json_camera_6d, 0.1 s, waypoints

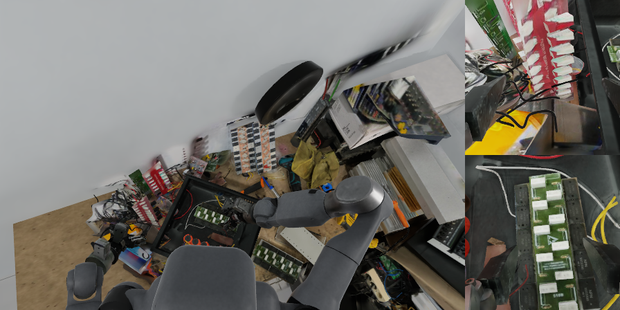R -43 263 1295, -55 22 81, 33 -83 45, 65. L -361 259 1174, 26 -38 89, 93 33 -13, 88. Camera 1351, 2 -48 -88
{"right": {"position": [-0.043, 0.263, 1.295], "rotation": [-0.765, -0.519, -0.381, 0.334, -0.826, 0.454], "gripper": 0.065}, "left": {"position": [-0.361, 0.259, 1.174], "rotation": [0.243, -0.862, -0.445, 0.935, 0.331, -0.131], "gripper": 0.088}}

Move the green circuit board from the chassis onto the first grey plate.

{"right": {"position": [-0.044, 0.260, 1.295], "rotation": [-0.764, -0.519, -0.383, 0.335, -0.827, 0.452], "gripper": 0.066}, "left": {"position": [-0.361, 0.259, 1.174], "rotation": [0.243, -0.862, -0.445, 0.935, 0.331, -0.131], "gripper": 0.088}}
